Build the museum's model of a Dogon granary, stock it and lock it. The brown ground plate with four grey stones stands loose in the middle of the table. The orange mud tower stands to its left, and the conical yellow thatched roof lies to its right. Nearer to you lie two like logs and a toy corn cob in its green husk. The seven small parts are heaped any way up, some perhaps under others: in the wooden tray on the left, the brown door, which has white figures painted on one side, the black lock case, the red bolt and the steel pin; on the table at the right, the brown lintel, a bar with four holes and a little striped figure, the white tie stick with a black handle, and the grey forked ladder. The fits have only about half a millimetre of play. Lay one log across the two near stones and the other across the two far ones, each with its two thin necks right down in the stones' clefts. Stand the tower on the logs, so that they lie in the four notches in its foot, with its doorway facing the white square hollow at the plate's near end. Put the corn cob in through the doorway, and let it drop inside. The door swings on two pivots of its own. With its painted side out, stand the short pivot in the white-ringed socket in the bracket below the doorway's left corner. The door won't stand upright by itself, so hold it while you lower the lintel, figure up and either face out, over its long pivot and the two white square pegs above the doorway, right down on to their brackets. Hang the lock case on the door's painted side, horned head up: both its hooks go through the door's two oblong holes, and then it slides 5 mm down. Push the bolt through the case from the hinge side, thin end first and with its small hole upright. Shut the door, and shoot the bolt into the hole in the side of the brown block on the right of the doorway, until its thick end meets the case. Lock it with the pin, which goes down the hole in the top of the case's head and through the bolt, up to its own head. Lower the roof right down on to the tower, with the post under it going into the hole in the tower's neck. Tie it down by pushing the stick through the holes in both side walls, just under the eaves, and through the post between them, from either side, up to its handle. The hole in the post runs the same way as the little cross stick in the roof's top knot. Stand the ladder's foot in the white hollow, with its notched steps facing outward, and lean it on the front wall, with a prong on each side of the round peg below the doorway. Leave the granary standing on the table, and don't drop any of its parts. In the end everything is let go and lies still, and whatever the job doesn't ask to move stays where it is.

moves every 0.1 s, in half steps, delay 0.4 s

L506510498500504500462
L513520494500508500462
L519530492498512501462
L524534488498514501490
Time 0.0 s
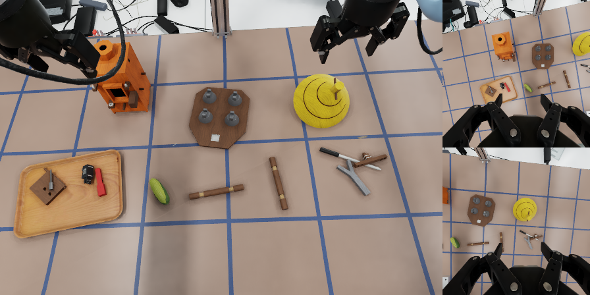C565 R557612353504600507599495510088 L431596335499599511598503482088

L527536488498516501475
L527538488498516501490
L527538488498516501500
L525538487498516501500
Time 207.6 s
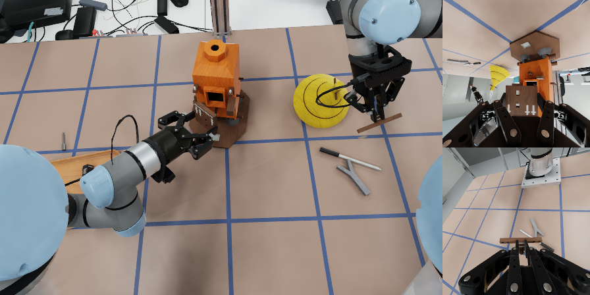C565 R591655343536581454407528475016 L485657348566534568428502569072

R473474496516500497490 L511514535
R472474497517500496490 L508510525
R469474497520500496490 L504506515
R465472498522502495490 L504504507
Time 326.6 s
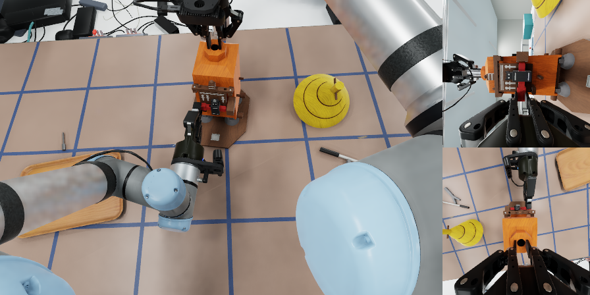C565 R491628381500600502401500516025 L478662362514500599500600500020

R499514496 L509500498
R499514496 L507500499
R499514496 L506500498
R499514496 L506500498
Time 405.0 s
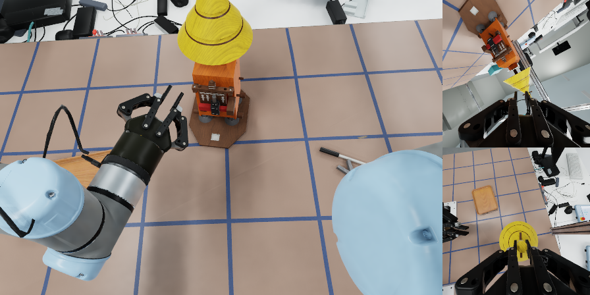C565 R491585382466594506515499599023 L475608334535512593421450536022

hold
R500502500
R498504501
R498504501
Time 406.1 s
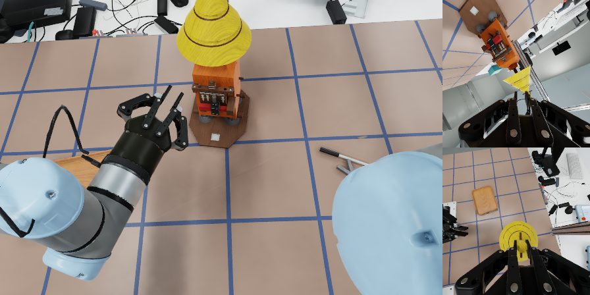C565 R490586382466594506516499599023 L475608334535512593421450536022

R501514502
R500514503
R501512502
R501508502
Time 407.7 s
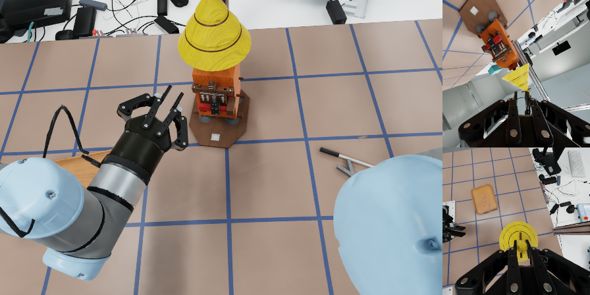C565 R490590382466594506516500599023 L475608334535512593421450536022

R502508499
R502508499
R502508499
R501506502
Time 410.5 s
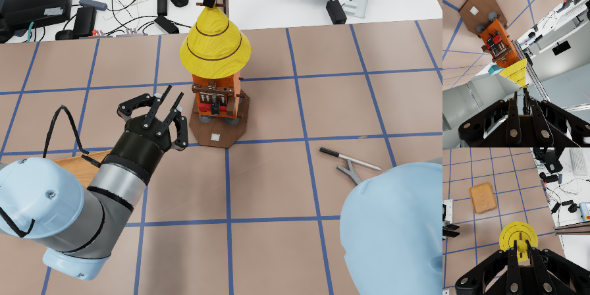C565 R490597381466594506516500599023 L475608334535512593421450536022

R503506500
R503506500
R501508502
R501508502
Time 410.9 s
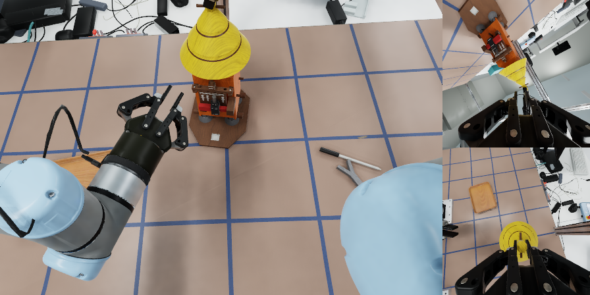C565 R490598382466594506516500599023 L475608334535512593421450536022

R501508502
R501508502
R501508502
R501508502
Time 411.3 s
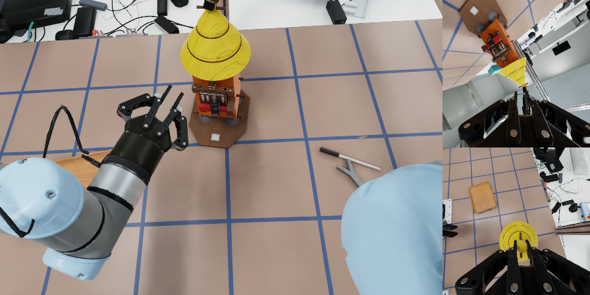C565 R490598381466594506516500599023 L475608334535512593421450536022

R501508502
R503508500
R503508500
R503508500
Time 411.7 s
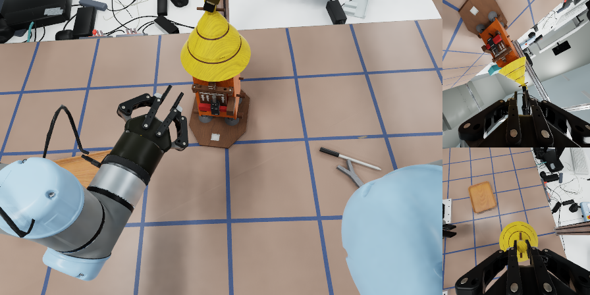C565 R490599381466594506516500599023 L475608334535512593421450536022

R501508502
R501508502
R501508502
R501506502
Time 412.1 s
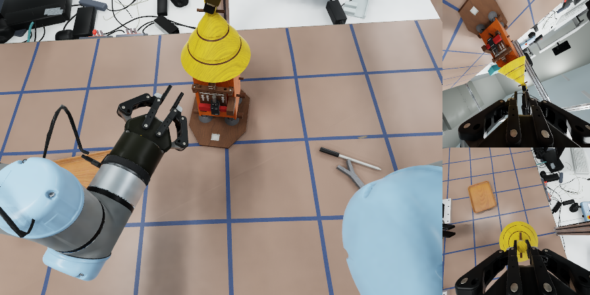C565 R490600381466594506516500599023 L475608334535512593421450536022

R501506502
R501506502
R503508500
R503508500
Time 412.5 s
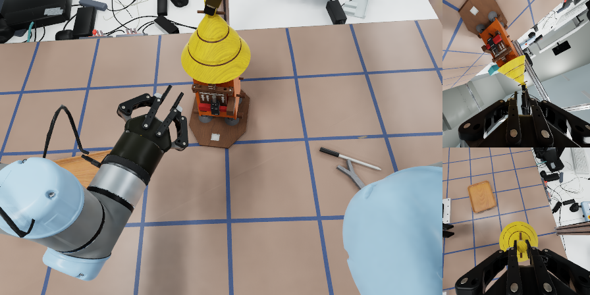C565 R490601381466594506516500599023 L475608334535512593421450536022

R503508500
R501508502
R501508502
R501506502
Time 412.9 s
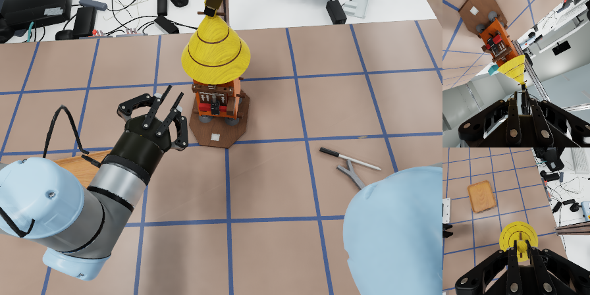C565 R490602381466594506516500599023 L475608334535512593421450536022

R501506502
hold
hold
hold
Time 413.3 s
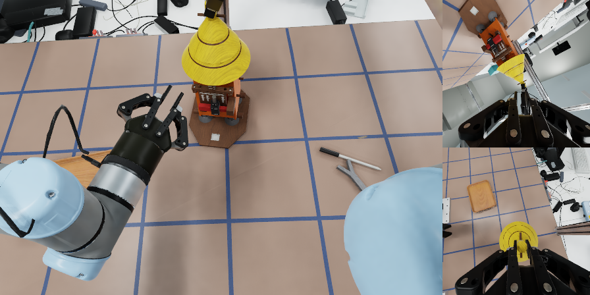C565 R490603381466594506516500599023 L475608334535512593421450536022

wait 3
R503500500500500500514
R502500499500500500512
R502500499500500500512
R500500500500500500512
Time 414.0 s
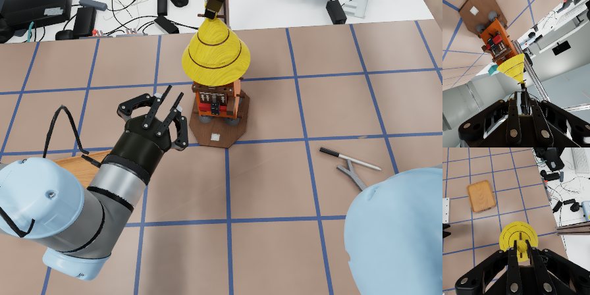C565 R490603382466594506516499599023 L475608334535512593421450536022

R500500500500500500505
hold
hold
hold
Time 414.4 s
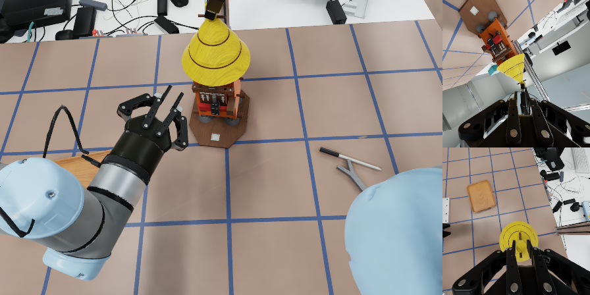C565 R490604382466594506516499599033 L475608334535512593421450536022

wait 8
R504488499
R509478498
R512468498
R516460497
R516458497
R520460493500494497500
R525464489502488496500
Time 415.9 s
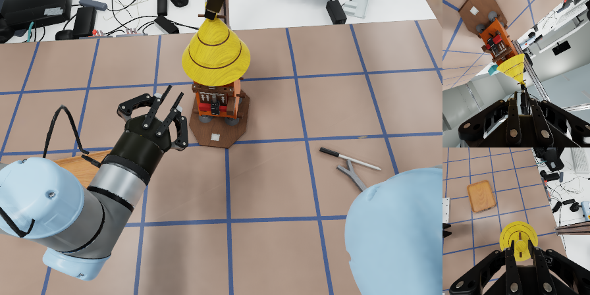C565 R490602382466594506516499599035 L475608334535512593421450536022

R531466487503484495500
R531472487503482495500
R533486483506478492500
R534500482507472489500
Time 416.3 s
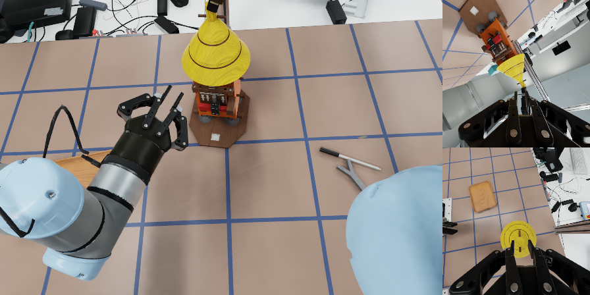C565 R492598381466594506515499599035 L475608334535512593421450536022

R535512479508468488500
R529518481505472491500
R529522481504472489500
R529526481504470489500
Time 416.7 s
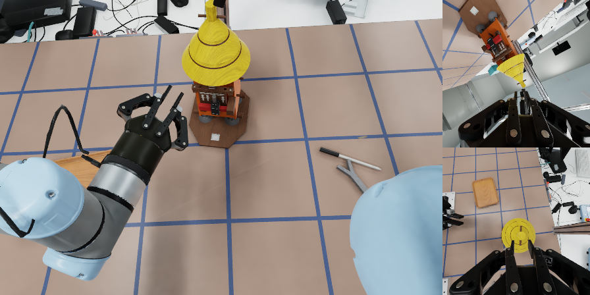C565 R496594380468595505507497600035 L475608334535512593421450536022

R531528482505468488500
R527526483505472491500
R527526483505470491500
R528528484505468491500
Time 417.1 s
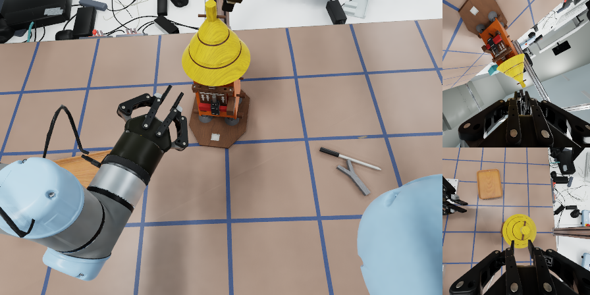C565 R499596378472596504495494600035 L475608334535512593421450536022

R531530482504466489500
R527528485502470490500
R528528484502470490510
R528530484502470490510
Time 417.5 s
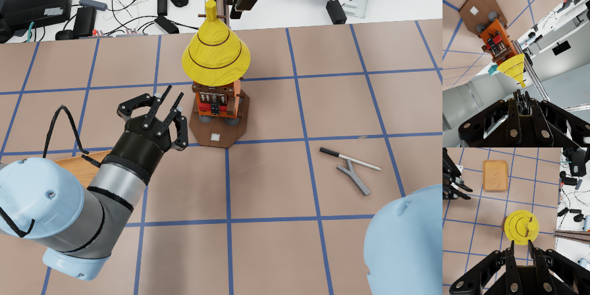C565 R502599375476597503482492598035 L475608334535512593421450536022

R530532483504468489510
R527528485502470490510
R528530484502470490500
R528532484502468490500
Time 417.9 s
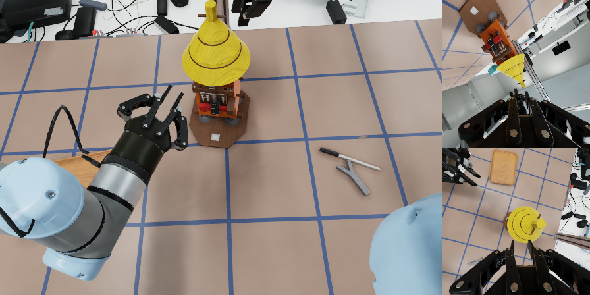C565 R506602374479598502469492595035 L475608334535512593421450536022

R530534483502466490500
R527532485501470492500
R527532485501470492500
R527534485501468492500
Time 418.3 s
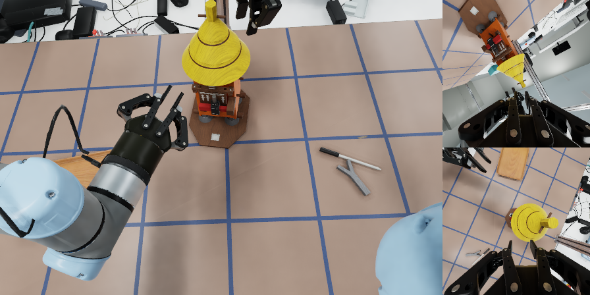C565 R509605372483599500457492590045 L475608334535512593421450536022

R528536484499466490500
R527532485501470492500
R524528488499474493500 L505492509497500503479
R522524489499478493500 L507486518497500505479
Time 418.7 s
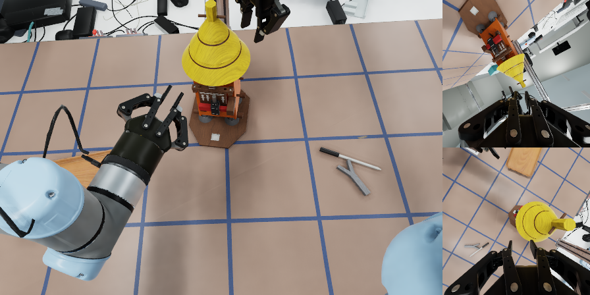C565 R512609370487599499445493583045 L475608334535512593421450536022

R518522490501480494500 L510478528495498509479
R518522490501480494500 L511476532495498509490
R516522492499482496500 L514472535493498511490
R516522492499482496500 L514472535493498511500
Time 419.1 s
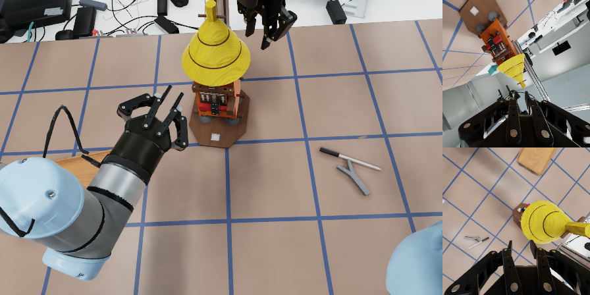C565 R515613368491600498435495576045 L475607335535512593421450536022

R516520492499482496500 L515470537495498512500
R513516494499486496500 L512476529495500509500
R513516494499486496500 L513478531495500509500
R513518494499486496500 L513478531495500509500
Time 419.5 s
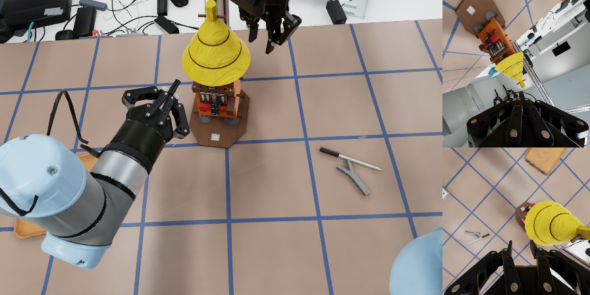C565 R517615367493600498429497570045 L476605338534515593423448537000

R515520493499484496500 L514478535496500511500
R516520492499484496500 L515476537495500512500
R516520492499482496500 L515474540495498512500
R516520492499482496500 L515474540495498512500
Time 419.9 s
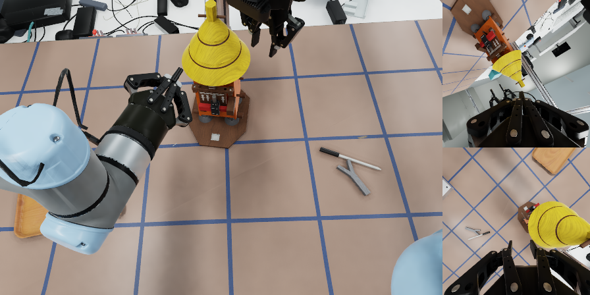C565 R519617367495600497424498565045 L477602342533519593425446538000

R516520492499482496500 L515474540495498512500
R512518493497486497500 L513480531495500509500
R512518493497486497500 L513480531496500511500
R512518493497486497500 L514482532496500511500
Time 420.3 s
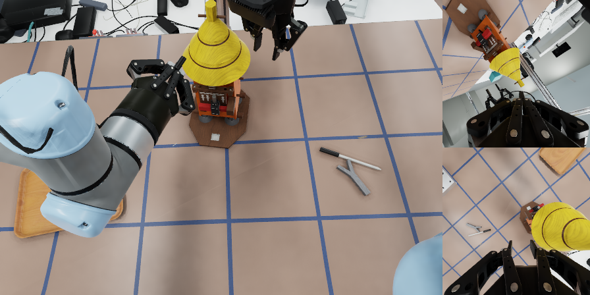C565 R520619366497600496420500560045 L479599346531522592427443539000

R515520493497484497500 L515480537495500512500
R515520493499484496500 L516480538495500512500
R516522492499482496500 L516480541493500514500
R516522492499482496500 L516480541493500514500
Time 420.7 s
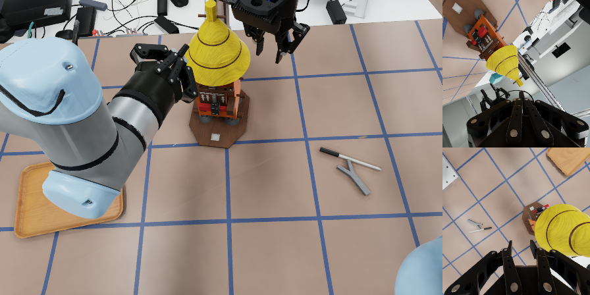C565 R522622365499600496416502554045 L481596350530526592430441539000

R516522492498482494500 L516480541493498514500
R513518494497486497500 L514484532495498512500
R513518494497486497500 L515486534495498512500
R513518494497486497500 L514488535495500512500
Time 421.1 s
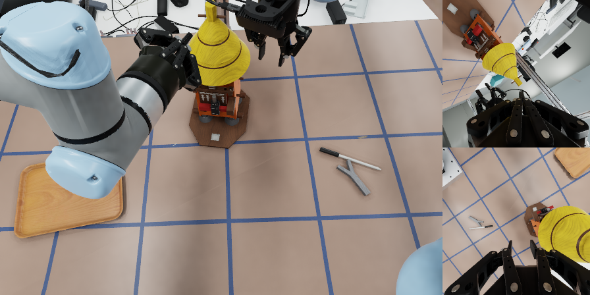C565 R523624364501600495413503548045 L482594355528529591433438541000

R515520493497484497500 L516488538495500512500
R516522492497484497500 L516488541494500515500
R516522492496482495500 L517488543494500515500
R516522492496482495500 L519488544494500515500
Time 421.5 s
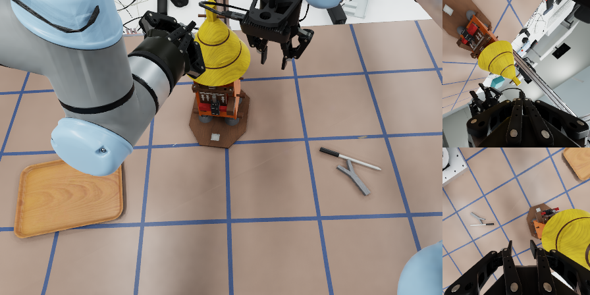C565 R525626364503600494410505542045 L484591359526533591436436542000

R516522492496482495500 L519488544494500515500
R512518493497486497500 L514492535495500512500
R512520493497486497500 L514494535495500512500
R513520494497486497500 L515498537493500514500
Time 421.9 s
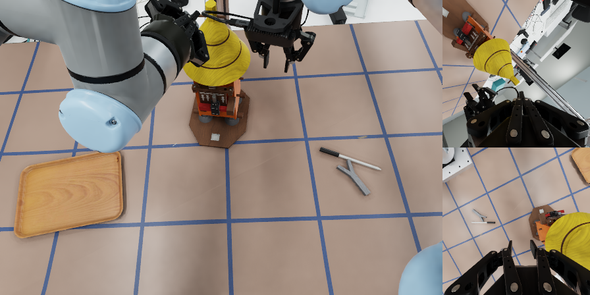C565 R527628363505600494407507536045 L486590364524536590440433543000

R515522493497484497500 L516500541494500515500
R516524492496482495500 L517500543493500516500
R516524492496480495500 L517502546493500516500
R518524490496480495500 L517502546493500516500
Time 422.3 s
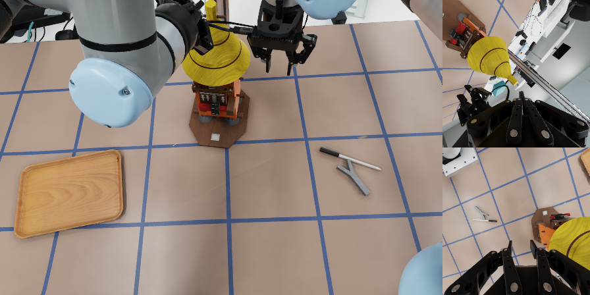C565 R528630362507600493405508530045 L488589369522540589443431545000

R516522492497482497500 L516502541494500515500
R516524492496482495500 L515512537494500515500
R516524492496482495500 L513520534495500512500
R518526490496480495500 L513530531495500512500
